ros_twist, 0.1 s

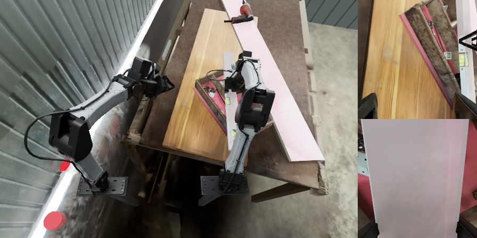R 458 -345 131, 19 4 -98, -7 -100 -5, 57. L 388 -10 245, 41 -63 -66, -13 -76 64, 67. Camera -145 -45 922, 48 -2 -87, -1 -100 2

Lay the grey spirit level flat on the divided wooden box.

right_twist: {linear: {x: 0.000, y: 0.000, z: 0.000}, angular: {x: 0.00, y: -0.02, z: 0.00}}
right_gripper: {position: 0.016}
left_twist: {linear: {x: 0.000, y: 0.000, z: 0.000}, angular: {x: 0.00, y: 0.00, z: 0.00}}
left_gripper: {position: 0.068}
